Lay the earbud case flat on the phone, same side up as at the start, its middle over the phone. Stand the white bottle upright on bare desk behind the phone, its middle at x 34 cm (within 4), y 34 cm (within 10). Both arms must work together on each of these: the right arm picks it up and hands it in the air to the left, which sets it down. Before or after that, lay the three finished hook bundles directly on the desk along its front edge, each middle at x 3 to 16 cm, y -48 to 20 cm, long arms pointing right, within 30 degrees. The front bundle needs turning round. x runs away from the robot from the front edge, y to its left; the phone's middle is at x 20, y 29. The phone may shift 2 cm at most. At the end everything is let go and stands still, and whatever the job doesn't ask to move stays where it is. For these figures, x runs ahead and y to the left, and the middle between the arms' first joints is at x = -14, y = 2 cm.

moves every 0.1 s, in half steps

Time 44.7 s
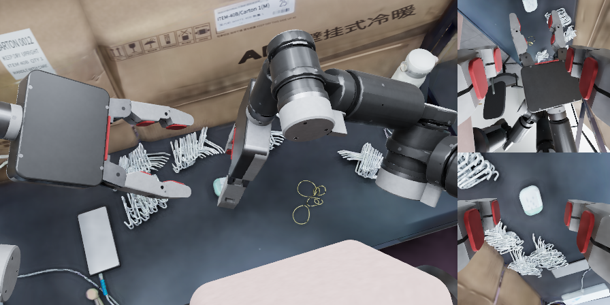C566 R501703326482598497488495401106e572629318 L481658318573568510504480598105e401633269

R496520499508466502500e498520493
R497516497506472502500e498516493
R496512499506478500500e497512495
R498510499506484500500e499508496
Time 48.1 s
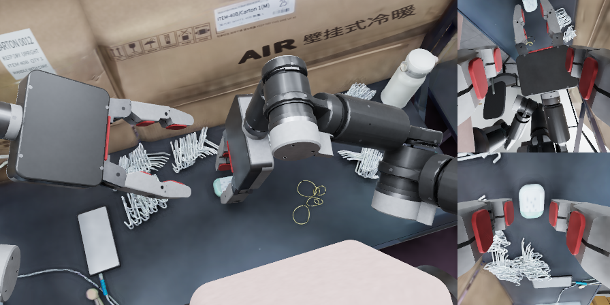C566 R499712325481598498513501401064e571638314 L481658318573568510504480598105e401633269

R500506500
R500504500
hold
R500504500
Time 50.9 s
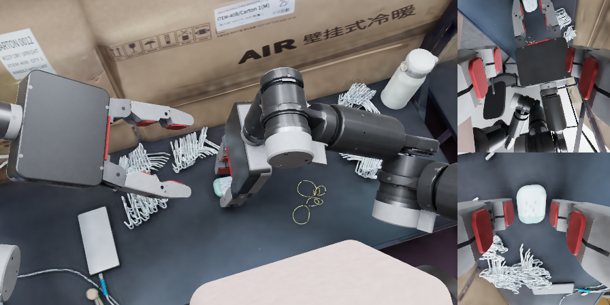C566 R499718325481598498513501401063e571642312 L481658318573568510504480598105e401633269

R500504500
R500506500
R500506500
R500506500
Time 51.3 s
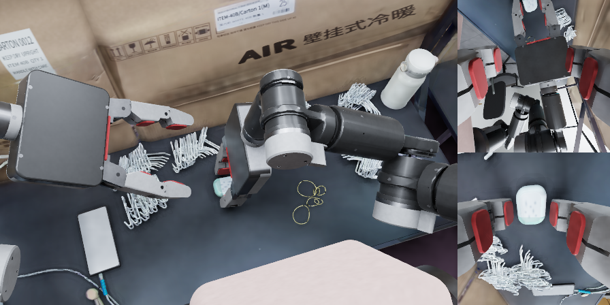C566 R499719325481598498513501401064e571643312 L481658318573568510504480598105e401633269

R500504500500500500486
R502502499500500500483
R502502501
R500504500
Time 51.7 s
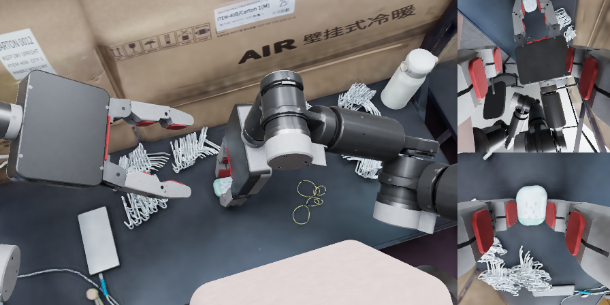C566 R499720325481598498513501401048e571643312 L481658318573568510504480598105e401633269

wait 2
R500502500
R500504500e496506493
Re494508492
hold
R500502500
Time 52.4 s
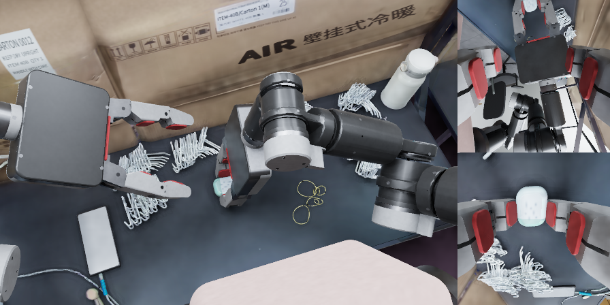C566 R499720325481598499513501401047e571644311 L481658318573568510504480598105e401633269

hold
R500500500
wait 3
R500500500500500500494
R500500500500500500494
R500500500500500500507
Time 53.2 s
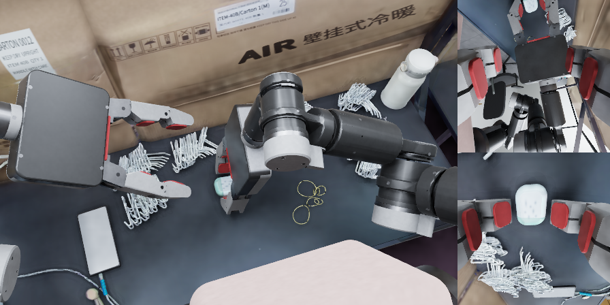C566 R499720325481598499513501401038e571644311 L481658318573568510504480598105e401633269

hold
R500500500500500500506
hold
R500500500500500500505
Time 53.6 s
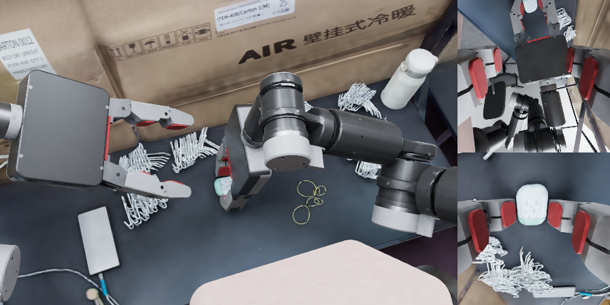C566 R499720325481598499513501401041e571644311 L481658318573568510504480598105e401633269

hold
hold
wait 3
R500478500
R500456500
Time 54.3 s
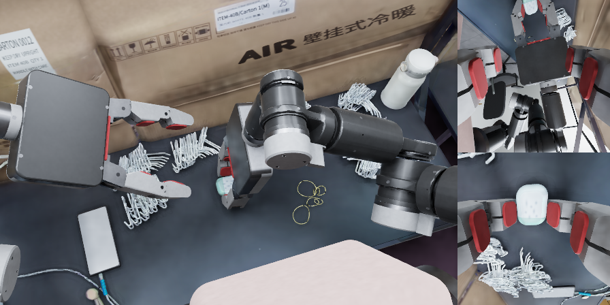C566 R500718325482598499513501401040e570643311 L481658318573568510504480598105e401633269

R498446501
R498444501
R498468499
R498490499
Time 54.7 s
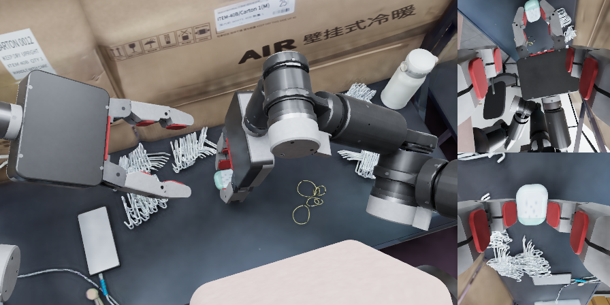C566 R499709326481598499513501401040e569638312 L481658318573568510504480598105e401633269

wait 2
Re500500500
R500498500500504500500e500498500
R498492499498510499500e499496502
R498488499498516501500e499494502
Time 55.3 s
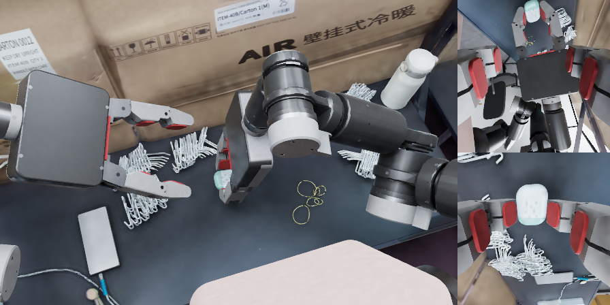C566 R499708325481598499508500400040e568638312 L481658318573568510504480598105e401633269

R499484498498520501500e501494504
R499482498496522501500e499492504
R498480499496526501500e499488504
R499478498496530501500e500488506
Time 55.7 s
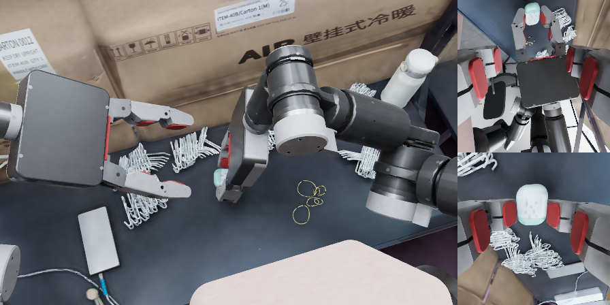C566 R499705325480598499490497401040e568636313 L481658318573568510504480598105e401633269

R499476498496532501500e500488506
R499472498496534501500e498486506
R501472496496538501500e500486506
R501472496495540503500e500486506
